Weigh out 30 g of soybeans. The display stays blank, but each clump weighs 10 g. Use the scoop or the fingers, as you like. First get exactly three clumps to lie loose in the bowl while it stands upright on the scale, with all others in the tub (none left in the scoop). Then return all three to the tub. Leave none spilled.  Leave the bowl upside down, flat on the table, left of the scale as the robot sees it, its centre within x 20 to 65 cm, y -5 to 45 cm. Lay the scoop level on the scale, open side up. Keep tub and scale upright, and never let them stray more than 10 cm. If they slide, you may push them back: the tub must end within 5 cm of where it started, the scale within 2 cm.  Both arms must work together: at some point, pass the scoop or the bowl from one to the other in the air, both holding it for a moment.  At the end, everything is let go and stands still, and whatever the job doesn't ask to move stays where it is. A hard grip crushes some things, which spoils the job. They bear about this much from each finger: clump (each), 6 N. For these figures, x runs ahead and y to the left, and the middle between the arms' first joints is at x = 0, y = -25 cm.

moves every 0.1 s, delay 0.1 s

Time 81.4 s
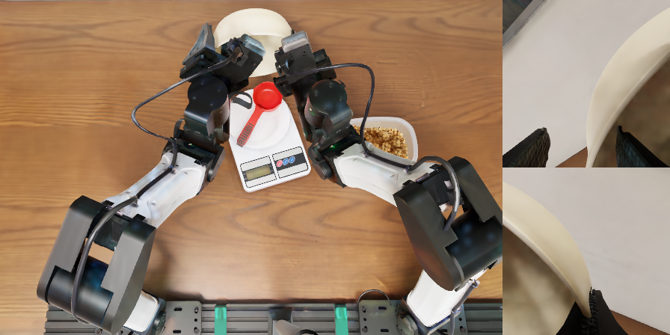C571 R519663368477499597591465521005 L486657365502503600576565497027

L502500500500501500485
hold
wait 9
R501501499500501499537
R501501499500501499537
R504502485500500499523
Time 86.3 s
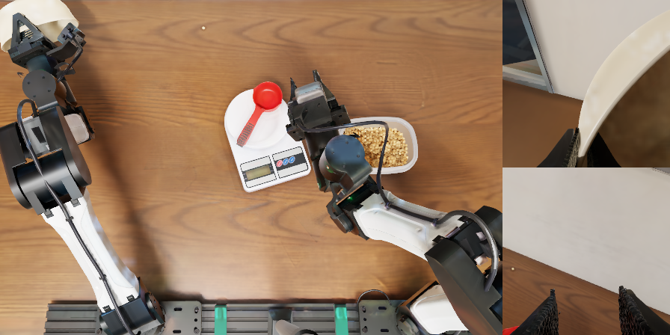C571 R524663346478499597591464520040 L383674387456471585497595531004

L484505503500498509497
L487504504501498508497
L485506504500498508497
L487507501499498506497
L492508500499499505497
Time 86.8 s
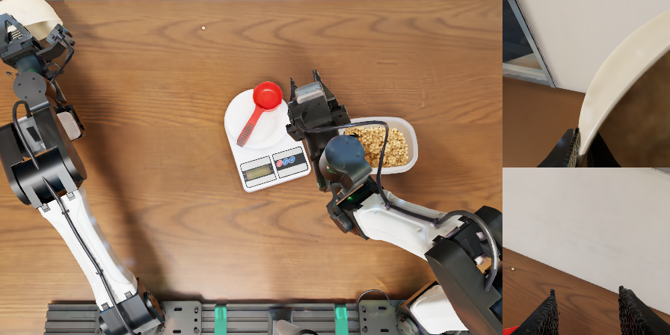C571 R524663346478499597591464520040 L376677389455467583489594531004

L496508500500500504497
L499509500500500504497
L499510500500500503497
L498510500499500503497
L498509500500500503497
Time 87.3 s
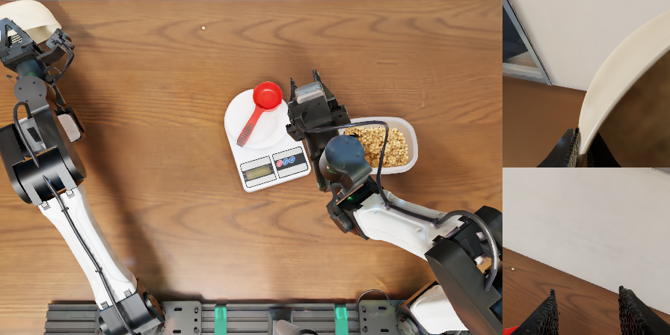C571 R524663346478499597591464520040 L375681389455467583487594531004

L498507499500500503497
L498504498500500503497
L498502498
L498502498
L498502499
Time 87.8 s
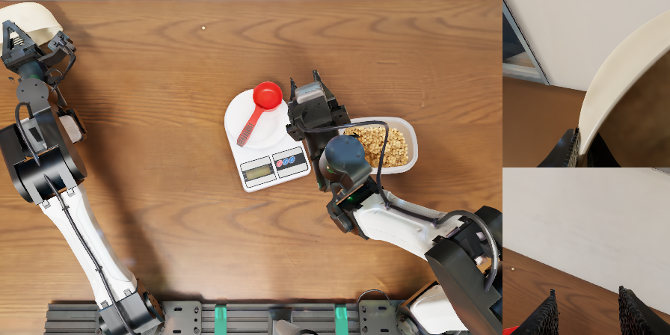C571 R524663346478499597591464520040 L374683389455466583486594531004

L498502499
L498502499
L498501498
L499501499
hold
hold
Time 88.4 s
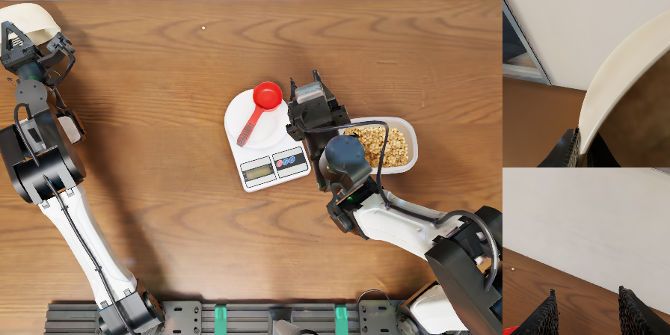C571 R524663346478499597591464520040 L374683389456465583484594531004

hold
L502501497498500499514
L504500493495500497506
L507503488491500495500
L509501484488500493500
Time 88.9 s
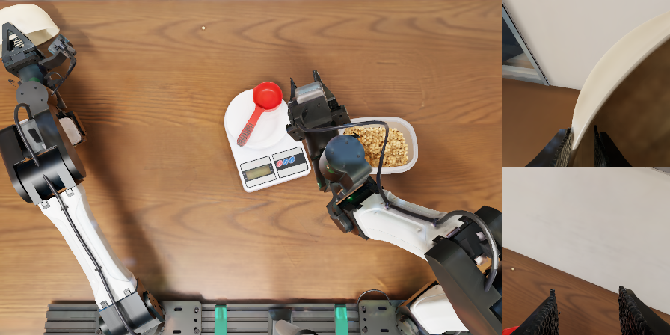C571 R524663346478499597591464520040 L374685388455468584485595528011

L510498482486500492500
L511505480483500490500
L511513479480500489514
L512521479478500487514
L511524480478500488521
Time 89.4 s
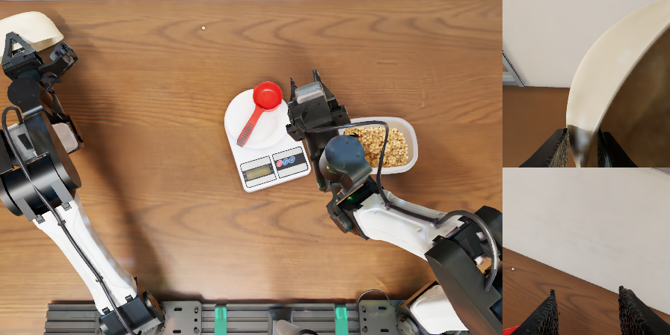C571 R524663346478499597591464520040 L377687382453492588496600507020

L510520481480500489514
L509509485485500491524
L507502488487500492517
L506506490489500493525
L505505492491500494518
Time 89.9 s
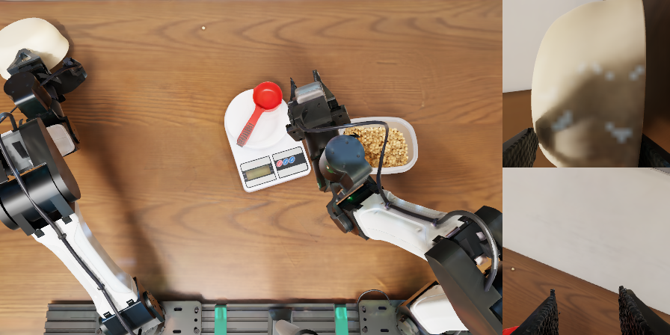C571 R524663346478499597591464520040 L380700377454526585512596476059

L505503493494500496524
L504499494496500497516
L505497493498500498517
L506498491498500498511
L508496487499500498505
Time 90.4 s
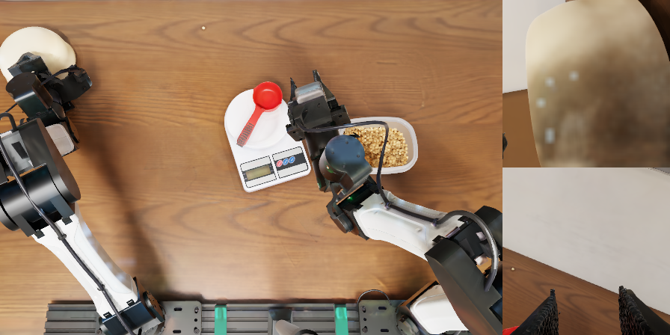C571 R524663346478499597591464520040 L381707375456537582517593467094

L510496483
L512491480
L512490479499500499500
L513489478495500497500
L513488478491499495500
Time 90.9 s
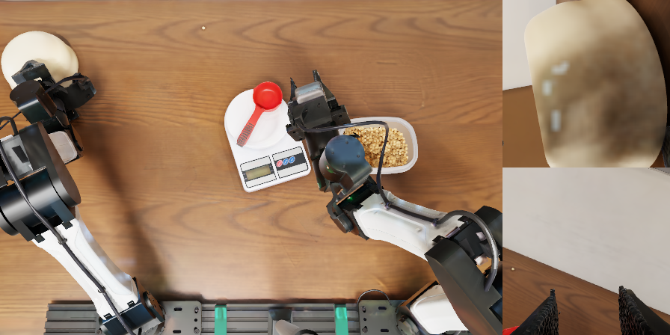C571 R524663346478499597591464520040 L384709369457540581518591464097

L513481477489499493500
L512474478490499494500
L511461481493500495500
L510452484495500496500
L507442489
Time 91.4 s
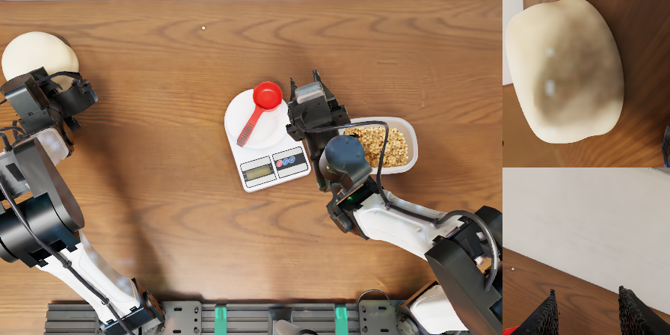C571 R524663346478499597591464520040 L388706360462560570528580447097

L505433494504500501500
L503447497505500502500
L502465498505500501500
L503483498
L504490496
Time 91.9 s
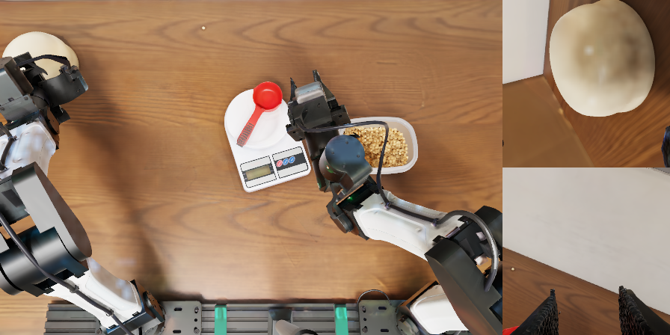C571 R524663346478499597591464520040 L389691359461559571527580447097

L504490496
L504490496
L503489497
L502492498
L502498498
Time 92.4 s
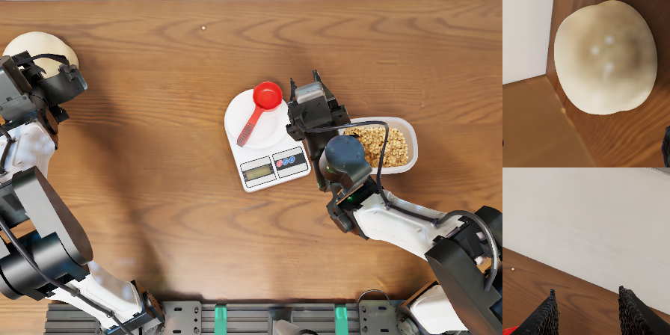C571 R524663346478499597591464520040 L390688359462559571527581448097

L501503498
L501504498
L501504498
L501503498
L501503498
L501503498
L500502499
